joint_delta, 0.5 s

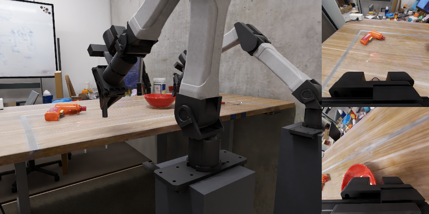R joints 5 140 117 -25 -13 30, 592 -136 39, 63 28 -72, -16 -87 -47, 5. L joints 7 84 43 3 -2 -2, 381 300 75, 79 13 -60, 16 -99 0, 15. Camera -309 571 202, 80 -57 -18, -58 -82 0

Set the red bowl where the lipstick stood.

R500497493505500500495 L474650658497506505485
